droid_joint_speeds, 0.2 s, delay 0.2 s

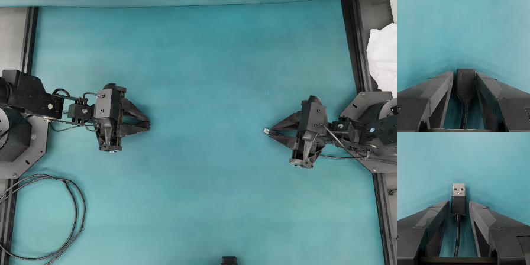R joints 19 -2 77 48 -35 -16, 1 -204 14, 20 69 -69, 96 -28 0, 15. L joints 11 6 67 19 -33 -8, 27 131 14, -3 -77 -64, -100 3 1, 16. Camera -128 -6 676, 20 0 -98, -2 -100 0

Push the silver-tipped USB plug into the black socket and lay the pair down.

[-0.01, 0.00, 0.00, -0.02, 0.00, 0.00, 1.00, -0.02, -0.01, 0.00, -0.05, 0.01, 0.02, 1.00]
